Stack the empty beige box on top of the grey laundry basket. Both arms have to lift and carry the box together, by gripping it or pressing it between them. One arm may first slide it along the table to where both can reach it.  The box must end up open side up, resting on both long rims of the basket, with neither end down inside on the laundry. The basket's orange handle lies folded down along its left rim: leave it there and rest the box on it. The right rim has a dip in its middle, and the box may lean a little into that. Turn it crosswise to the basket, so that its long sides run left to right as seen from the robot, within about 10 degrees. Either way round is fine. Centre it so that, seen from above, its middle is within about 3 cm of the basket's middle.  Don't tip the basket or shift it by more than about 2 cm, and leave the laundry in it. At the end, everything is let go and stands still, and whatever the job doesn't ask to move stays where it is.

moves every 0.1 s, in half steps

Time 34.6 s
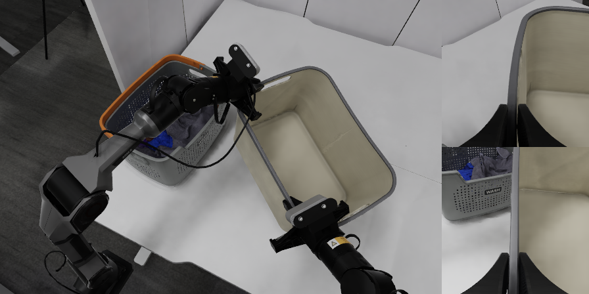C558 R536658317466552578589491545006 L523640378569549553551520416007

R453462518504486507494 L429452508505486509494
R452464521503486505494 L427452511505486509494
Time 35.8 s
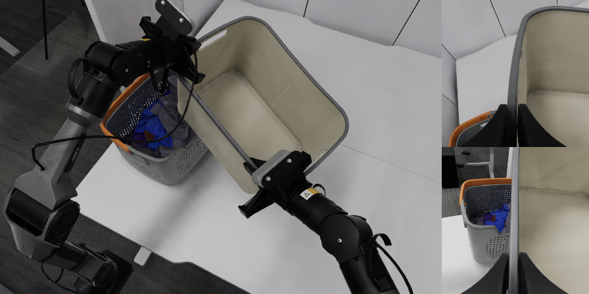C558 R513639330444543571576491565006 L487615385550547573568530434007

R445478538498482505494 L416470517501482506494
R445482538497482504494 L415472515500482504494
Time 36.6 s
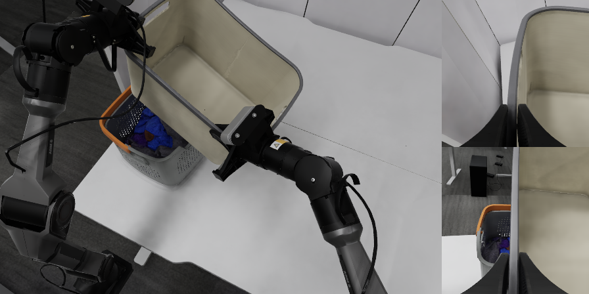C558 R497632343431540560561489578006 L460606391533545583580533450007

R444504548492484502494 L420500524495486503494
R440522550493488504494 L426512530496490505494
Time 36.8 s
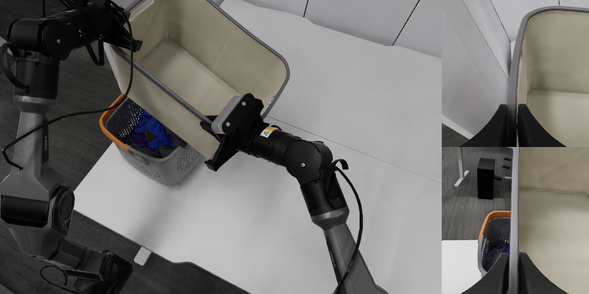C558 R490630348427540555556489582006 L451604394528545585582534455007

R438540549494492506494 L435522535497494506494
R453542536494496506494 L456524528497498506494
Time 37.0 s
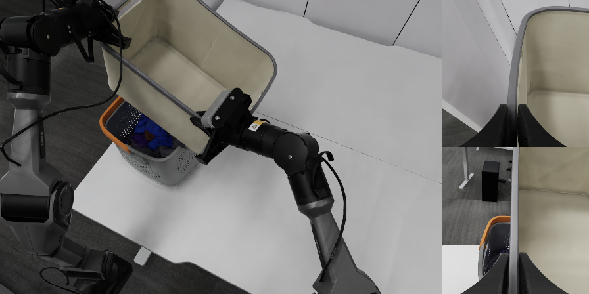C558 R485632352425538553554491583006 L445605396525546585583536457007

R470550525493498504494 L477534521
R483556516 L491542514
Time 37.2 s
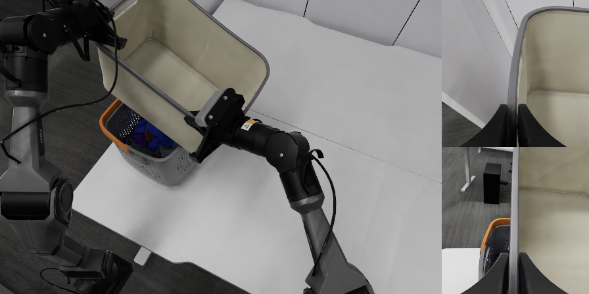C558 R483635353424538553554492584006 L443608398524547585582536457007

R492546511 L499536507
R496534505 L501520502
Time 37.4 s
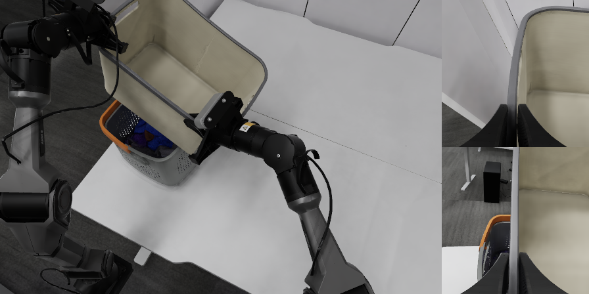C558 R482638354424538553554493584006 L443611399524547585582536456007

R498520501497500499534 L503504496
R500514500497500499534 L503498494
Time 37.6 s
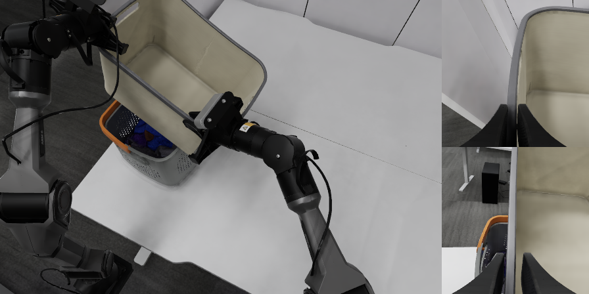C558 R482636355425536555555490583024 L443611399525547585582536456007

R499516498496500500525 L503498494
R494536494486496499506
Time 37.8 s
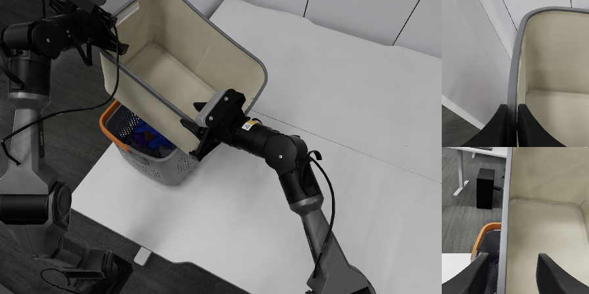C558 R483634355425534557556488582039 L443611398525547585582536455007

R494546497485496497500
R494540497487496498500
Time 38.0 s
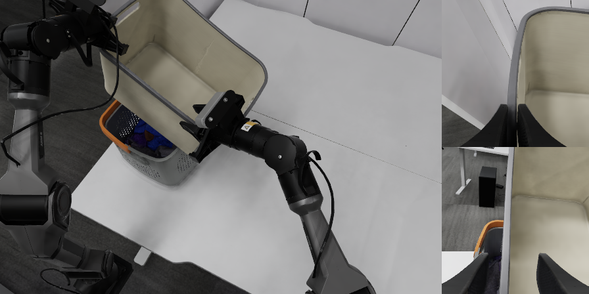C558 R483636355424536555555490583039 L444611398525547585582536455007

R495532498489496497500
R518506483493498499500
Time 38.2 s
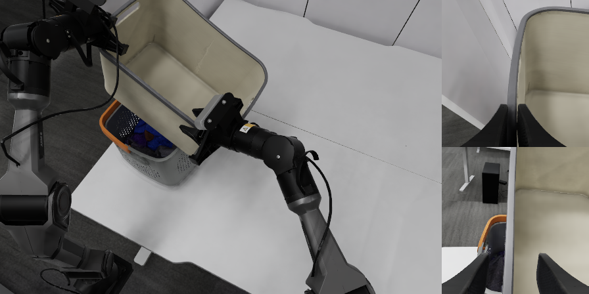C558 R482639354424538553554493584039 L444611398525547585582536455007

R541480467
R551464464
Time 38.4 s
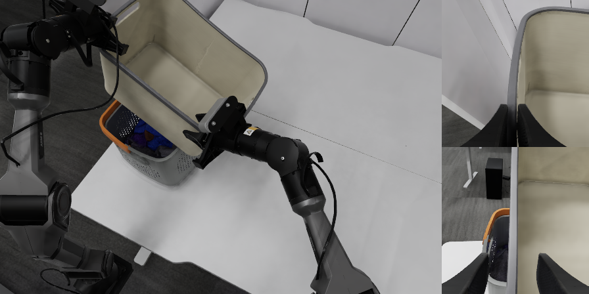C558 R485640352424540552554495584039 L443611398525547585582536455007

R558450456507500501500 L490508507498498496494
R560450450507500501500 L481514512497498495494
